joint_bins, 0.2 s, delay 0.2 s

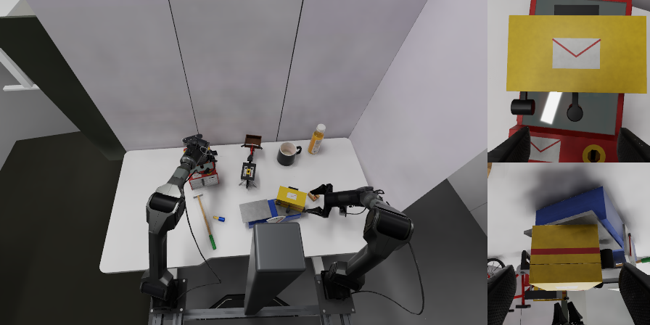R joints -23 101 -45 56 59 48, 298 -269 108, 26 69 -68, -93 36 1, 82. L joints -19 124 -110 13 64 -41, 494 195 142, 31 11 -94, 32 -95 -1, 66. Camera -127 34 1072, 55 -3 -84, -5 -100 0

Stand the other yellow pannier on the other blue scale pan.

128 128 128 128 128 128 211 129 131 128 128 126 128 78
